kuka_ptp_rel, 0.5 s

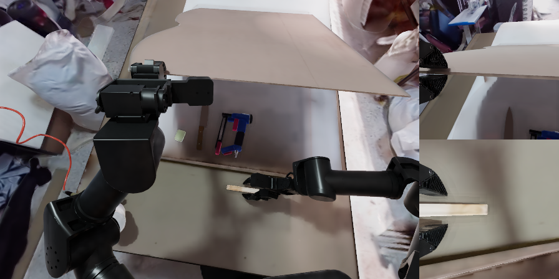R joints -62 -57 89 -127 -64 44 -5, 337 -52 20, 21 53 -82, 93 -37 0, 40. L joints -89 36 -53 -104 -39 39 -93, 616 153 523, 76 -11 -64, -62 20 -76, 9. Camera 229 94 948, 38 -5 -92, -23 -97 -5

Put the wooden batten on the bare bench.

R: PTP_REL {A1 -0.01, A2 -0.02, A3 -0.02, A4 0.04, A5 0.03, A6 -0.01, A7 0.13}
R: GRIP(59.8)
L: GRIP(0.0)
